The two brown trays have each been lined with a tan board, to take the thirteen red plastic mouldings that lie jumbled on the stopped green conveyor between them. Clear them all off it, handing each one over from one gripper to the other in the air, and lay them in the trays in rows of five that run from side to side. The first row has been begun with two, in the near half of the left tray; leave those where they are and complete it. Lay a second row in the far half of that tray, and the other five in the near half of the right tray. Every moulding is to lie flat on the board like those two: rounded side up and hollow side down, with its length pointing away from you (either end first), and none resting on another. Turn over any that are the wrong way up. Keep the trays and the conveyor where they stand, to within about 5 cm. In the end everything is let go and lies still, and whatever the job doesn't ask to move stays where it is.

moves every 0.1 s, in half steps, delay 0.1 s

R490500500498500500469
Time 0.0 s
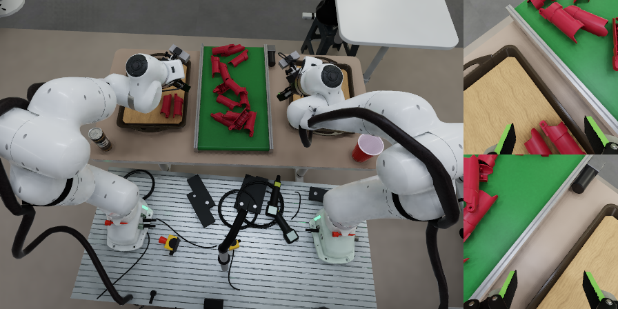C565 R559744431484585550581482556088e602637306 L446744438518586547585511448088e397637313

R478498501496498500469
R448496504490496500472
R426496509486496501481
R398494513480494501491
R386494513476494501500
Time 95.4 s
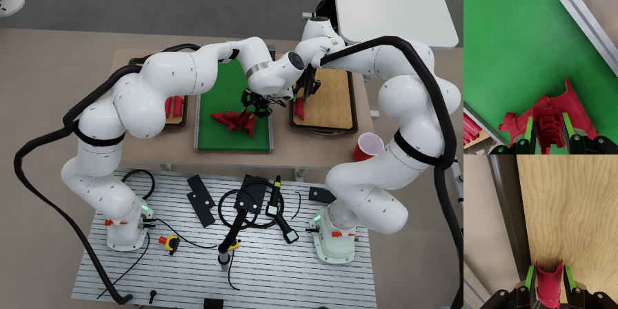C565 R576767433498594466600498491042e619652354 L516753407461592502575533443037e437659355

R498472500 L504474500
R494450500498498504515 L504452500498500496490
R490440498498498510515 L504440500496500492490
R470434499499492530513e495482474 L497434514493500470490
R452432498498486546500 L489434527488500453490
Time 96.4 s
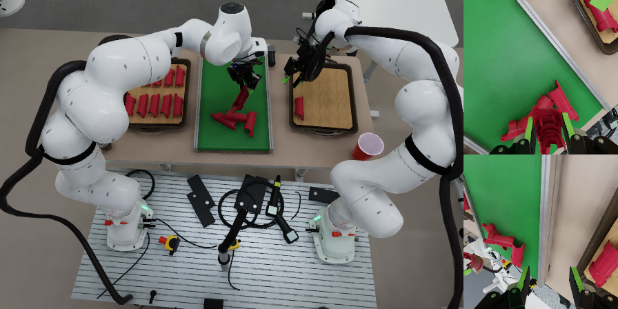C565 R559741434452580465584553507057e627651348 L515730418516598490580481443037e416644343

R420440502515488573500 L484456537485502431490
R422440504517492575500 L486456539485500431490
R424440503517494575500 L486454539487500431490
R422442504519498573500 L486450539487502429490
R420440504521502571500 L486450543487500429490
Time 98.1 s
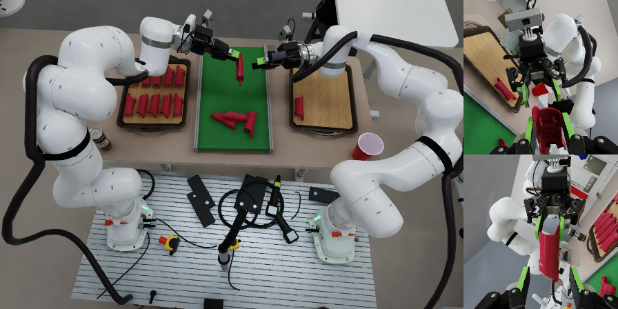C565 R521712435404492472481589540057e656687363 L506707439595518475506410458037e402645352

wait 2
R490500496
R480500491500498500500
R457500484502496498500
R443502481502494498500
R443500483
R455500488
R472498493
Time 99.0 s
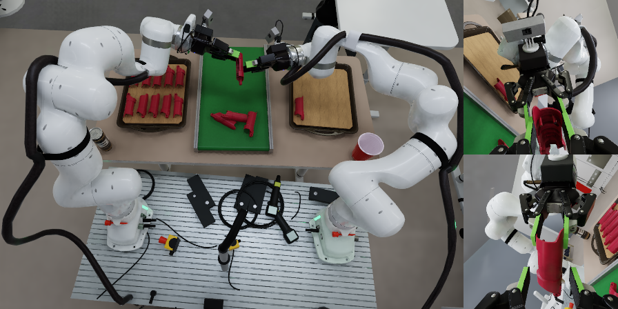C565 R510712430405493468480589540057e652687366 L506707439595518475506410458037e402645352

R476500491
R482502495
R486502497
R496500500500502500460
R498500500500502500460
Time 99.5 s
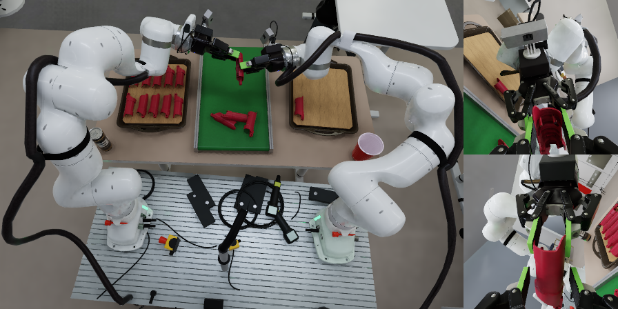C565 R505711429405493469480589540056e650687368 L506707439595518475506410458037e402645352

R498500500500500500460
R500502498500500500460
R500502500500500500461
R500502500500500500461
R500502500500500500461 L500500498498500500520
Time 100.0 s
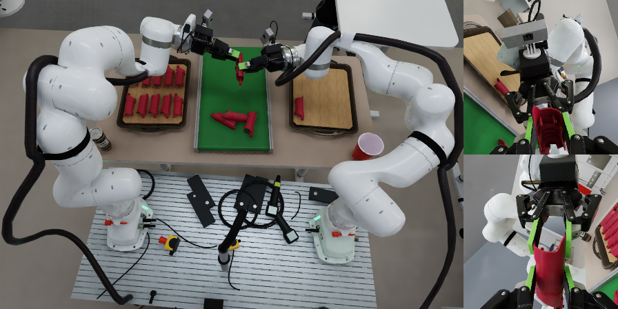C565 R505711429405493469480589540039e650687368 L506707439595518475506410458037e402645352

L500500498498500500520
R512502499 L486496503500500500520
R522504501 L472496507500500500514
R538508498500500494490 L460496508498500504500
R542514496497498488490 L458498504496502506500
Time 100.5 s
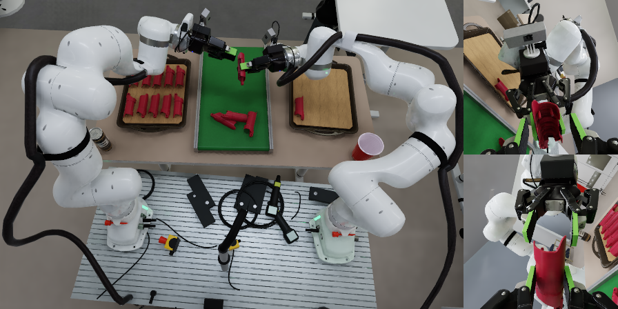C565 R508712430405493469480590540039e651685366 L503706440595518475506409458057e402645351

R554526494495498472490 L474510491489502525500
R564534493492496460490 L485522481480500539500
R586546490487498445490 L501536470475496557500
R596552488485500437490 L508544464471494565500
R600558489487504433490 L512550461469492569500
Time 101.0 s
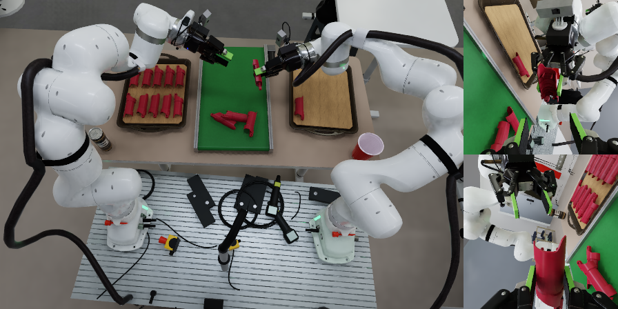C565 R525721429408521468510594533039e650671355 L499711435586542471535410474057e403643347

R598554488487506435490 L514548465471490569500
R598554490487510435490 L514550465475486569500
R600556487489514434490 L516548465477482571500
R598556488491516432490 L516548463479480571500
R598556488493518432490 L514548465481480573500
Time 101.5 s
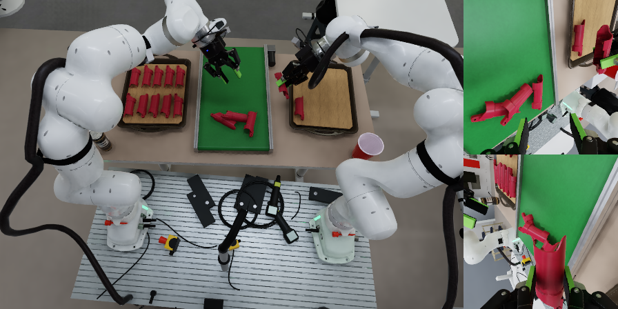C565 R551736426432567470565574519039e633649340 L503724424551578464584445501057e410644347

R598554490495520434490 L515548467485478573500
R600554489497522436490 L515544469489478573500
R596554490501522438490 L516542465495476572500
R592552492505522440490 L515542467497476572500
R576542495506520452490 L515538473501478566500
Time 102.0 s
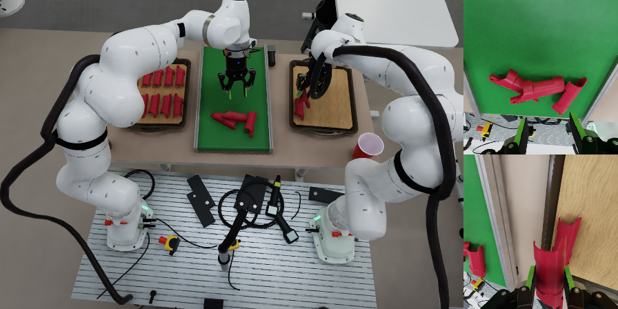C565 R576750424476594477597525501039e613640331 L507737414502591460597508524057e422653357

R562534495506516462490 L513532477501480558500
R538520498505510476490 L509518488504486540500
R526514497503506482490 L504508494503492524500
R510508500502504492490 L498500502502496510500
R506504500 L496498504
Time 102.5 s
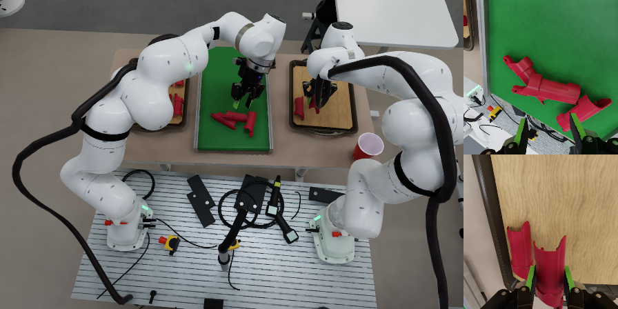C565 R588756423498598482600500492039e612640329 L510743408473587459583543536057e437666363

R500502502 L498500504
hold
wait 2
R500512498498502500490 L496498502506494502500
R498524496 L494498500510486502500
R498540496496502500490 L486500499520470503500
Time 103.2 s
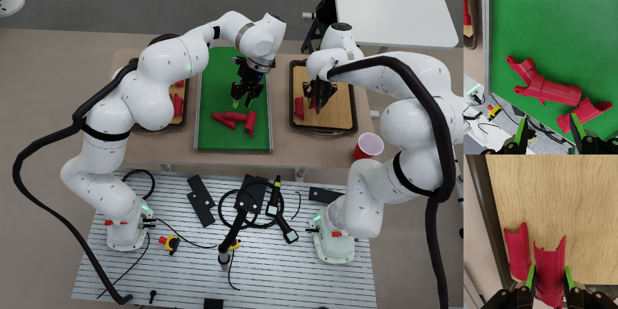C565 R588758423499598481600499490039e610640329 L509743409473588460581543540057e437665362

R498546498 L480502495526458503500
R500540502 L474502495532448501500
R498532502 L474502493534442498500
R498518500 L474504493532442497500
R500512500 L474508493530440497500
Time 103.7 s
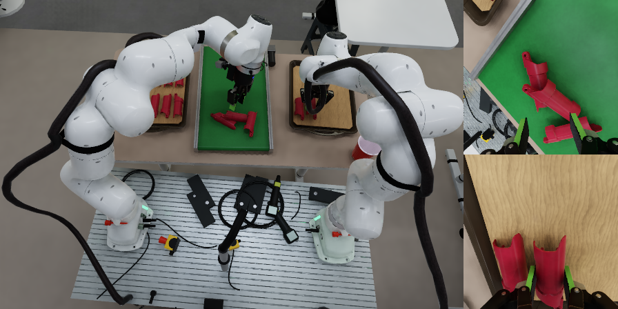C565 R588767422499598480599499489039e599640333 L504742409485596475554529579057e427651350

R500504500 L476514495528438493500
L476518495526438491500
R502500500500500500514 L478530495522446489500
R502500500500500500507 L480540495518454489500
R502500500500500500507 L490548494512472491500
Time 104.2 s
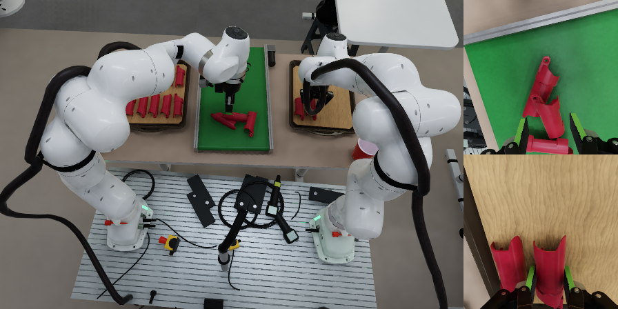C565 R588768422499598480599499489042e598641333 L499746408500600494505506600057e417642337

L494548496506488496500
R500488500 L502538500
R500476500 L502532502
R496454500498502500511 L500520500
R494442498498504500511 L500512500
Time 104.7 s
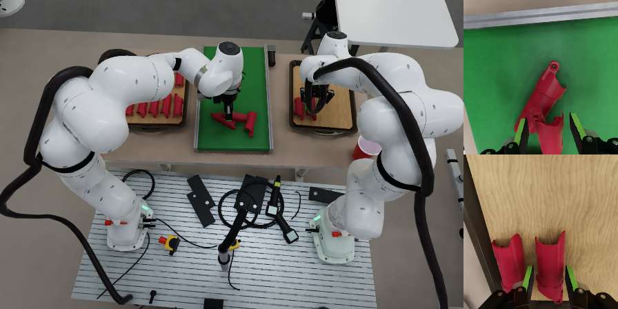C565 R588766423499598480599499490046e600640333 L498756408503600497496503600057e417642336

R476434503502520500508e575498481 L500504500500500500460
R456434504504532498500 L500504502500500500460
R434428505504546498500 L500502502500500500460
R420424508504558498500 L500502502500500500460
R410422510504564500500 L500502500500500500460
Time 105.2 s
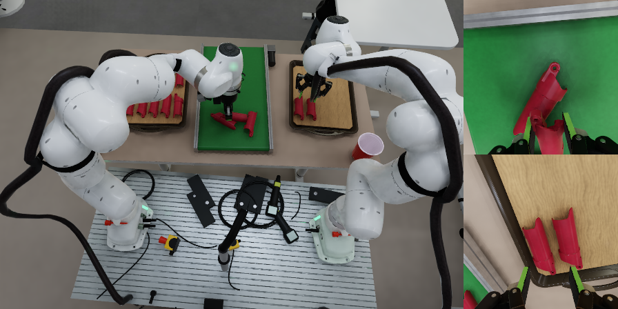C565 R577749424494598484592499462057e614640328 L498757407503600497496503600040e417642336

R414426508502564502500 L500502500500500500461
R414428510500564504500 L500486500500500500461
R410428510500564504500e498500498 L500468500
R414430510498564504500 L504438510500500498490
R412430508496564506500 L509420520500502494490
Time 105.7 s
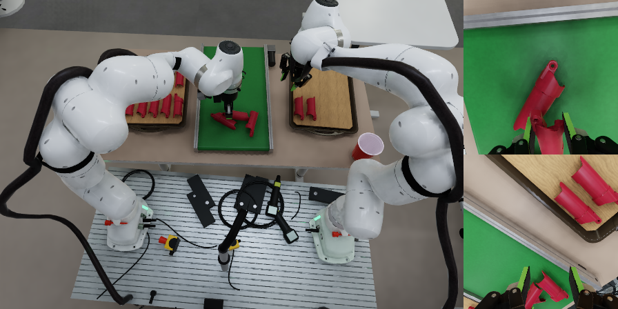C565 R553730427484598492555502416057e613639326 L498753408503600498496503600040e417642336

R414432510496562506500 L529410555501506484490
R416434510494560506500 L542410580501508478490
R432446509494550506500 L548422590501508476490
R446454508496540506500 L548436582499508478490
R470472505496526502500 L536458554501506482490
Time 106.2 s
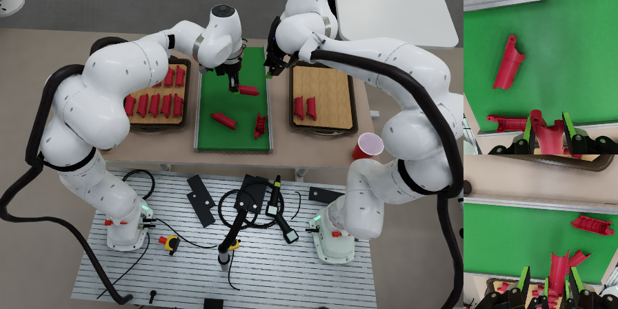C565 R532715430475597499506500400057e608639326 L507732425519598499502500600040e416643339

R478482503498516502500 L520472535500504490490
R492494502498508500500 L506490510
R498494502 L504496502
R502496500
hold
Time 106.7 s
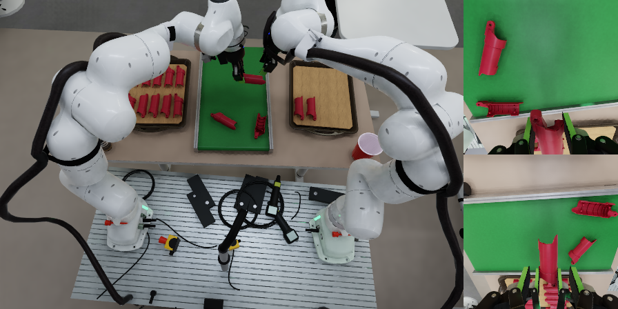C565 R528712430473596500495499400057e606639326 L511727431525597499504500600040e418644343

hold
hold
hold
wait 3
R498512500
R496524502502498502500
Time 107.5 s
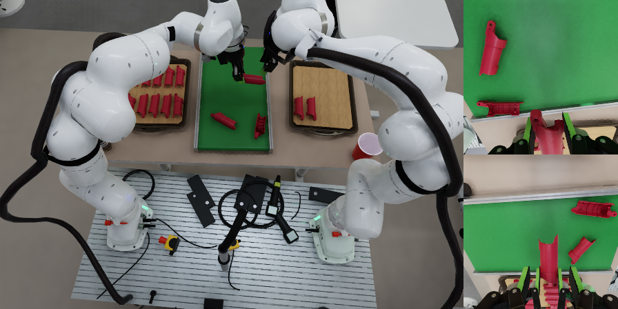C565 R529712430474596500495499400057e606639326 L511727431525597499504500600040e418644343

R488548503
R484562503502498506500
R484560503
R486546503
R488530501
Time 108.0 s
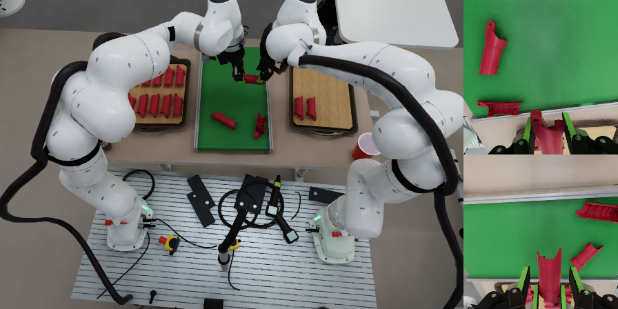C565 R526724431472596501496500400057e603639327 L511727431525597499504500600040e418644343

R490526500
R494518502
R496512502
R498504500500500502460
R498502500500500502460
